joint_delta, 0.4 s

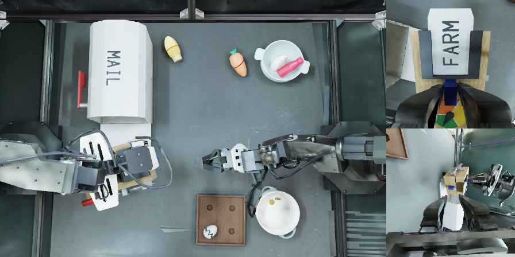R joints -5 -2 50 -29 -27 -67, -14 -22 150, -17 90 -41, -3 41 91, 28. L joints -7 -14 28 2 70 -25, -27 179 175, 2 -10 -99, -96 -28 1, 16. Camera -8 0 851, 11 -1 -99, 0 -100 1

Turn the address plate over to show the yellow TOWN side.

R399681462470168417501 L509513560503436509484
